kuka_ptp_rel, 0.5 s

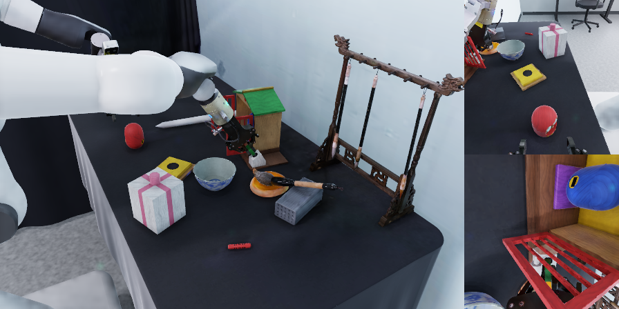R joints 81 2 -109 -50 32 50 22, 623 -31 63, 54 -6 -84, 83 -10 55, 9. L joints -54 74 84 -78 -45 -19 -64, 355 289 88, 5 -79 -61, -100 -6 0, 68. Camera 178 -813 621, 38 75 -54, 90 -45 0

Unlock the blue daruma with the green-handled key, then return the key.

R: PTP_REL {A1 1.77, A2 1.80, A3 0.68, A4 -4.64, A5 0.62, A6 2.65, A7 -0.30}
R: GRIP(0.0)
L: PTP_REL {A1 -0.78, A2 0.31, A3 -0.75, A4 -3.08, A5 -3.54, A6 8.05, A7 4.39}
L: GRIP(69.4)
